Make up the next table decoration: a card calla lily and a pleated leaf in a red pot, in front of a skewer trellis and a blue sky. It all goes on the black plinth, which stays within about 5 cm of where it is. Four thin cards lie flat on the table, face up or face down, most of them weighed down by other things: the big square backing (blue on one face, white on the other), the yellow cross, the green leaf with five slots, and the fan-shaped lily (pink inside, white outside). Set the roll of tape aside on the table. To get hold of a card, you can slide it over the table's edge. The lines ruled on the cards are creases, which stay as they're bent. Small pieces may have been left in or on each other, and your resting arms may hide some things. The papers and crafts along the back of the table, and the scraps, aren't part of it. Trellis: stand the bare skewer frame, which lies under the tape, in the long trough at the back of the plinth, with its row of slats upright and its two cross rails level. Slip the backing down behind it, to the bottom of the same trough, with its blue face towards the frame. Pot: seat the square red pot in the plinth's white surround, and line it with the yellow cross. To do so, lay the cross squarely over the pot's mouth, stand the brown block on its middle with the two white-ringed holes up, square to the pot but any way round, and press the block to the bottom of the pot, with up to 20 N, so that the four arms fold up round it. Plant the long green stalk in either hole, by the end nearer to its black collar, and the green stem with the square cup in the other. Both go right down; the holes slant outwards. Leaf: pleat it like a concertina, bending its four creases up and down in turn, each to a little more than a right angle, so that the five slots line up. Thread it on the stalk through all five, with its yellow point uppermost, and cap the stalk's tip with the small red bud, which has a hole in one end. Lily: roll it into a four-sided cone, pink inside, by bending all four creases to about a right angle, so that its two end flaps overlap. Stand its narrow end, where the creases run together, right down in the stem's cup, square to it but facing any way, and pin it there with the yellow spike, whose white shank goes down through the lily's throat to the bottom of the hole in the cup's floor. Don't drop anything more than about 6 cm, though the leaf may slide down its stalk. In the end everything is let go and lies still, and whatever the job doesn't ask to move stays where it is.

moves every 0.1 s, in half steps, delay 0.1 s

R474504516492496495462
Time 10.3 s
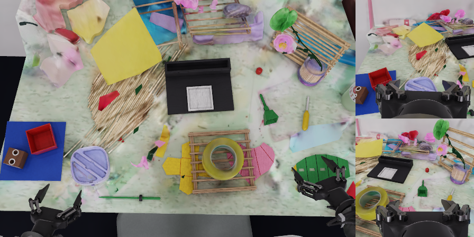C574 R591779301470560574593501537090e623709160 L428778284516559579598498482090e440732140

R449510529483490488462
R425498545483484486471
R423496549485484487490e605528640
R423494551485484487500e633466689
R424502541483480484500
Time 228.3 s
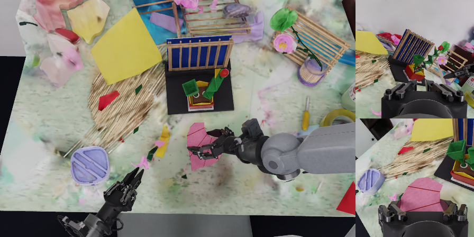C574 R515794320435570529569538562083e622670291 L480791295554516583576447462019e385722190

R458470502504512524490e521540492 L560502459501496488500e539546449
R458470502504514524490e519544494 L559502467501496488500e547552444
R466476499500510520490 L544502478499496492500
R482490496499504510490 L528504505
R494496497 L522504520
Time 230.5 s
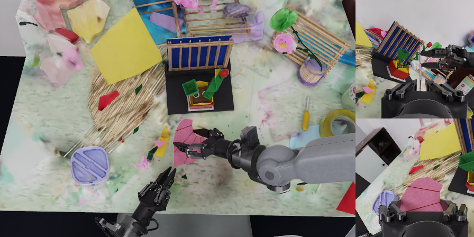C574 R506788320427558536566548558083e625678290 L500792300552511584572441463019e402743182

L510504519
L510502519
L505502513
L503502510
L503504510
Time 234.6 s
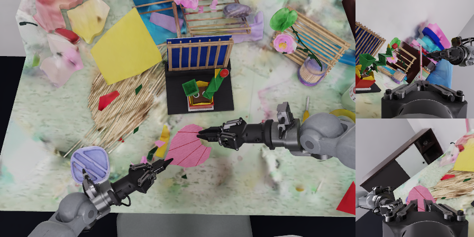C574 R518762316407538505526554580014e641672270 L500779304589492545532441426002e395743203

R533452507507478515500 L499470514509534491498
R531452507507476513500 L501470516511534493498
R523462510505476513500 L507472515509534493498
R512470517507476513500 L511472515509534493498
R505490511503486506500 L507488511504520496498
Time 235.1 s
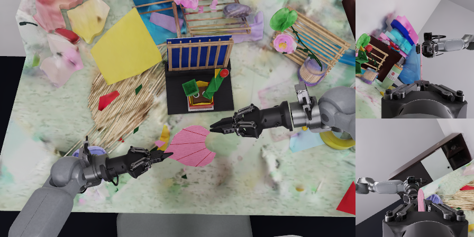C574 R524751317404526487503552585014e640672270 L501771306597482517505446416002e399748216

R501504506 L501500508
R500504498 L500506496
L502502496
L502502496
L502502496
hold
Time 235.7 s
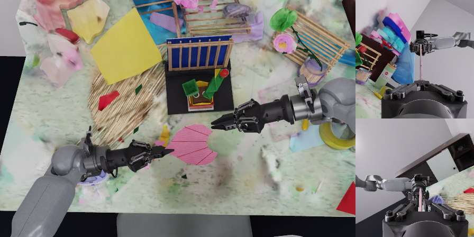C574 R524750318405525484499551586014e638672274 L501770307598481512500447415002e401749221

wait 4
R484504497
R474508494
R470508493
R484504497
R486502499
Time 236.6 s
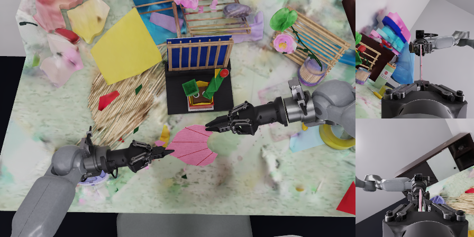C574 R520752317405525483499552586014e637672276 L502770307598481511500447415002e401749221

R486502501
R484504499
R486504499500502500500
R486502499
R486500497
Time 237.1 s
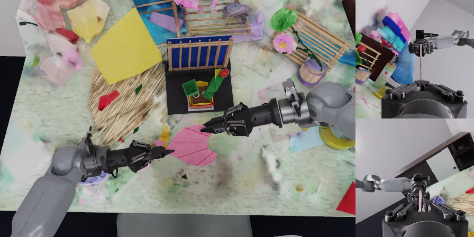C574 R517753316404525484499552586014e635672278 L502770307598481511500447415002e401749221

R488502499
R492500499500500502485
R498500502500500500485
R500500502500500500492
hold
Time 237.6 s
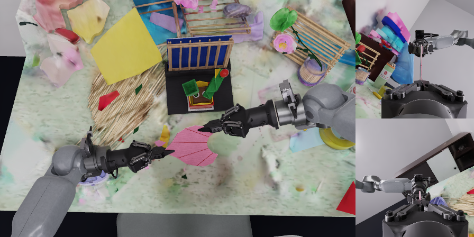C574 R515753316404525484499552586002e635673278 L502770306598481511499447415002e400749221

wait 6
R499516512512506501498 L498510504487494507498
R500532524522510500498 L497520508475488514498
R498538522526514498498 L498522504468486515498
R498540522530516497498 L498520504467486513498
R497536514530518497498 L498518500469488513498
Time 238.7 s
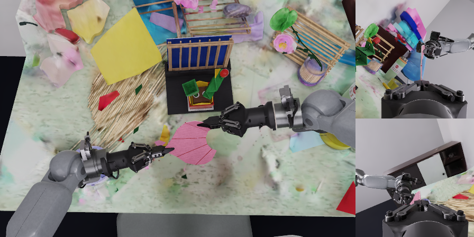C574 R515759322404528496506536593002e635674278 L501773309597492522511433427002e397746217

R497534512530518497498 L498514500471488513498
R493530505531518495498 L498512496473488512498
R492528501531518493498 L497510492473488510498
R490526495529518493498e513526485 L497506490473488510498
R489522493529516495498e513534489 L495504487475488510498
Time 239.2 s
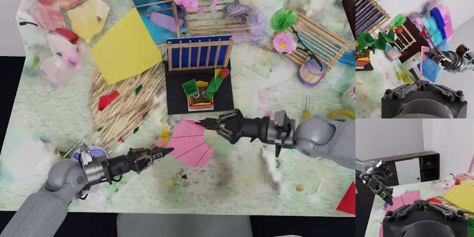C574 R514768325407531520523505597002e637677277 L501777309594509533526418449002e392740211

R485518489531516495498 L495500486475486510498
R483518486533516493498 L496498484473484508498
R480516482531514493498 L494494479473484508498e470450481
R476516478531512491498e486542521 L494492475471482509498e467442485
R484512482516506496498e493530509 L496496482483490506498
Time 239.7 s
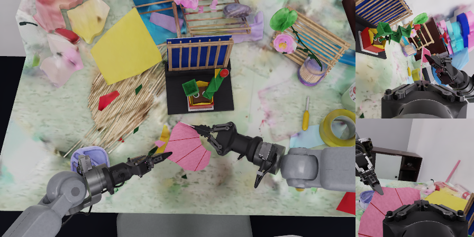C574 R510772324414528542535473590002e637684278 L500776306587525542537411475002e388733205

R493504487 L501498490
R496498496500500502514
R496496496500498500507
R496498496500498500505
hold
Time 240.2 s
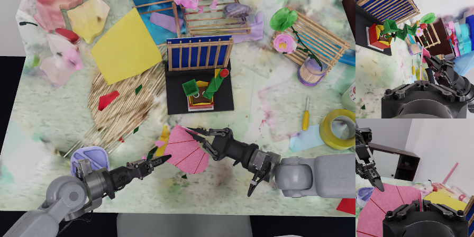C574 R509773322414527544536470588009e636687279 L499776304586529543540410481002e385729204

hold
hold
R513496493
R521494488
R525492488
R514494495
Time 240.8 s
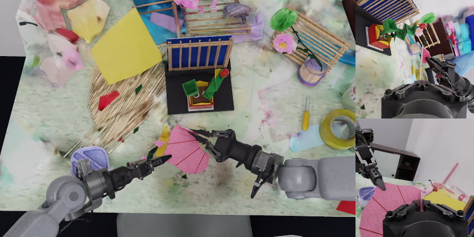C574 R511772320414527544535469588008e638687276 L499776304586529543540410481002e385729204

R512494497 Le491486509
R513494495 Le491484511
R513496493
R513494495
R511494495
